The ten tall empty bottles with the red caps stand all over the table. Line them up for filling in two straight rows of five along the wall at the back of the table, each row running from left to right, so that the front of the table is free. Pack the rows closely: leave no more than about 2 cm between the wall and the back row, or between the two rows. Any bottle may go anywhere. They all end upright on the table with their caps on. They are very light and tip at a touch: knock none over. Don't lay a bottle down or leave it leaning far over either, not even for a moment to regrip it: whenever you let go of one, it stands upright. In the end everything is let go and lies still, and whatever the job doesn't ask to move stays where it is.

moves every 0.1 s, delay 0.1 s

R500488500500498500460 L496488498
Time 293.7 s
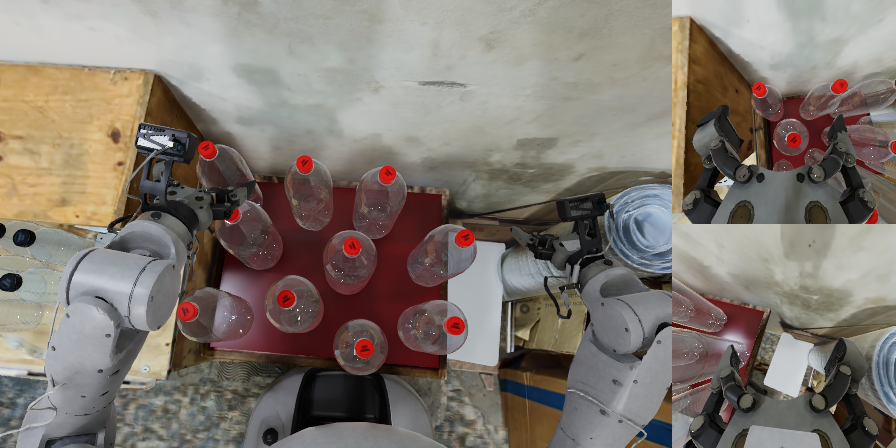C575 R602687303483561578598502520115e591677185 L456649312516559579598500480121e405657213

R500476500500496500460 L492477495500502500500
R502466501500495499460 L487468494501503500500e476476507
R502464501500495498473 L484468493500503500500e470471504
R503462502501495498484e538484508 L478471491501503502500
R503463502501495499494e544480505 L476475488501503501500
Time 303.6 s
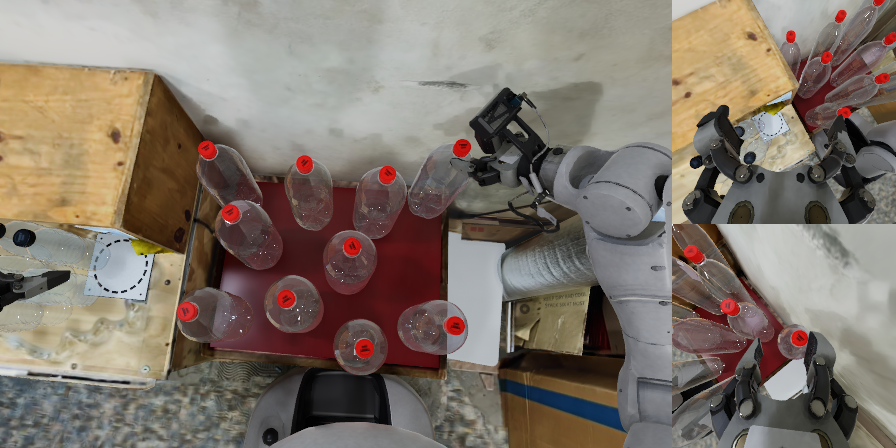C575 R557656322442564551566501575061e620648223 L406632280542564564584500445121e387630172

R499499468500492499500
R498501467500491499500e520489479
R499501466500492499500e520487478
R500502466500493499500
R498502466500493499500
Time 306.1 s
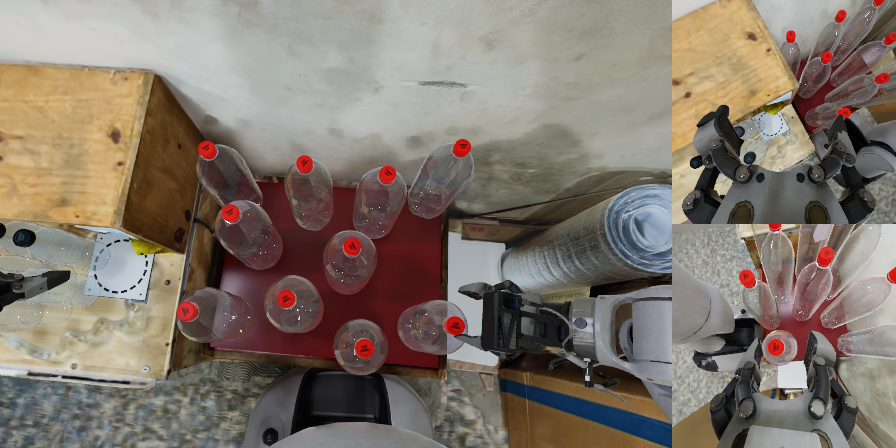C575 R549658255425565512515500599061e639631183 L406632280542564564584500445121e387630172

R499502493
R499502493500498500500
R499501493
R500501496
hold
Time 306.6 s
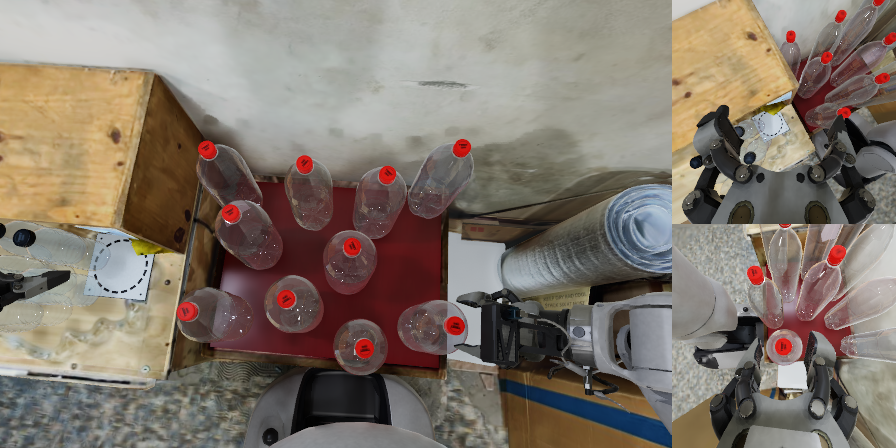C575 R548658252424565510513500599061e638633181 L406632280542564564584500445121e387630172

hold
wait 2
R500509500
R500518500
R499523499
R499522500
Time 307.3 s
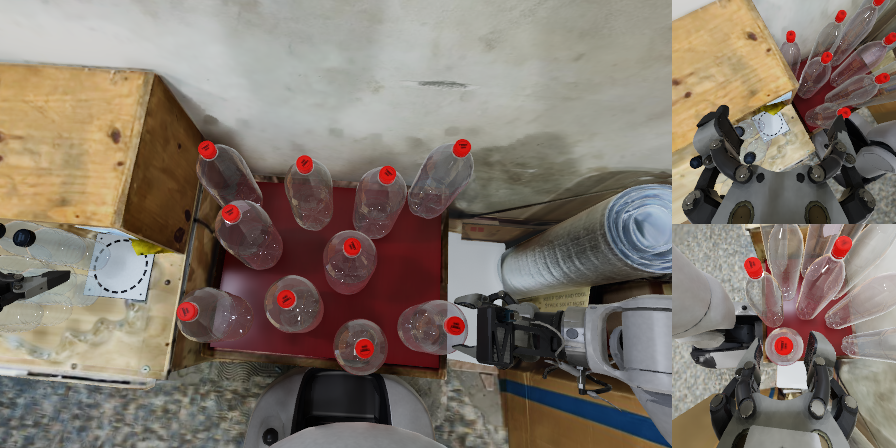C575 R549664252425565510512499599061e637636180 L406632280542564564584500445121e387630172

R499516500
R499507500499500501460
R499502500500500501460
R500500500500500500469
R500500500500500500487e502496501
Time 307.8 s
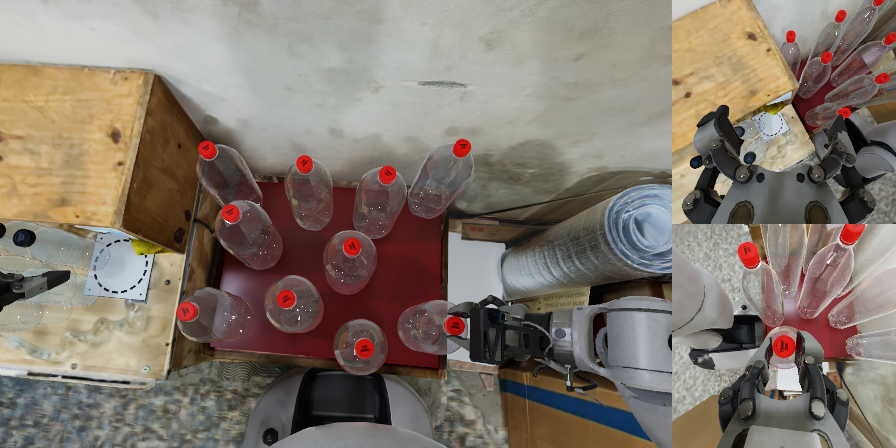C575 R548668252424564510512500599031e635639179 L406632280542564564584500445121e387630172

R500500500500500500487
R501500500500500500487
R501486501
R500472501
R501480501
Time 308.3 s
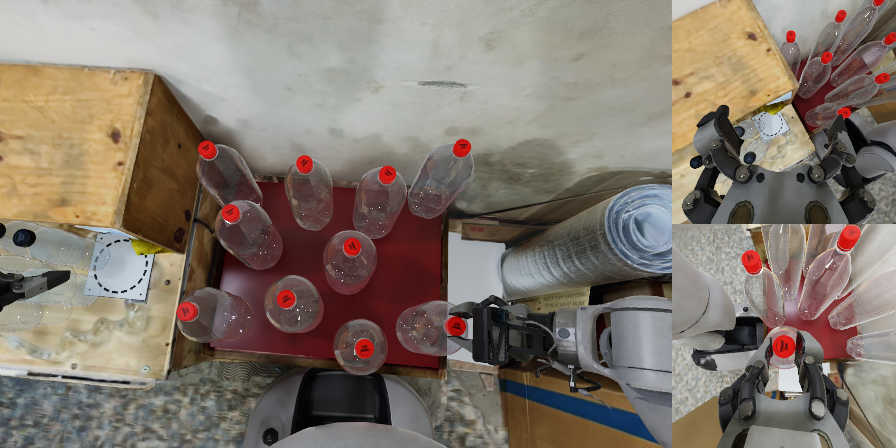C575 R548662252424564509513500599031e636637179 L406632280542564564584500445121e387630172

R502494501
hold
hold
hold
R501500510500503500490
R503500520500507500490
